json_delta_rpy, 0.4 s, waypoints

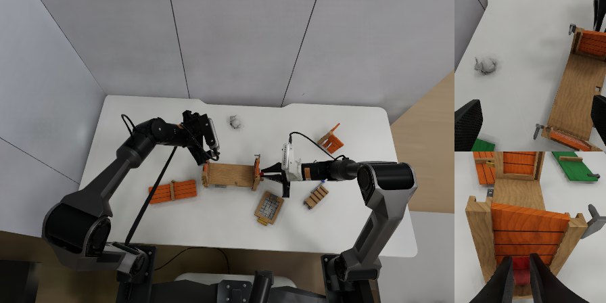R 289 -87 94, 8 90 -43, 99 -3 12, 13. L 342 95 237, 32 -57 -76, -93 -34 -14, 92. Camera -32 36 968, 42 1 -91, 4 -100 1

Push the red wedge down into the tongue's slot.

{"right": {"position": {"x": 7.5, "y": 0.2, "z": -2.9}, "rotation": {"roll": 0.7, "pitch": 6.3, "yaw": 0.5}, "grip": 0.00}, "left": {"position": {"x": 0.2, "y": 0.0, "z": -0.1}}}
